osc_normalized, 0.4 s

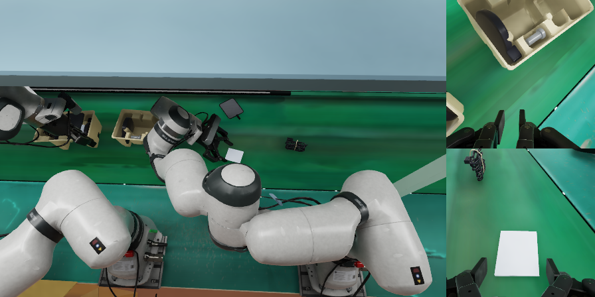R 344 18 17, -21 -73 -64, -96 28 0, 77. L 310 529 145, 0 -35 -94, -64 -72 27, 23. Camera -106 -1 931, 46 4 -89, 4 -100 -3

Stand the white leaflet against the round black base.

[-0.004, 0.002, -0.006, -0.005, -0.008, 0.002, 0.48, 0.000, 0.000, 0.000, 0.000, 0.000, 0.000, 0.48]
